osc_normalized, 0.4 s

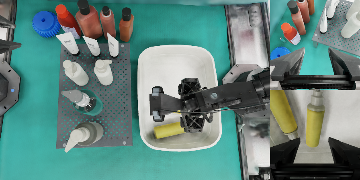R -70 -204 99, 4 -12 -99, 100 2 4, 58. L 80 261 278, 26 -68 -68, -93 -36 0, 46. Camera -127 -8 691, 18 -5 -98, 0 -100 5

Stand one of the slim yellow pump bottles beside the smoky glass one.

[0.011, -0.030, -0.065, -0.005, 0.031, -0.078, -0.75, 0.000, 0.000, 0.000, 0.000, 0.000, 0.000, -0.42]
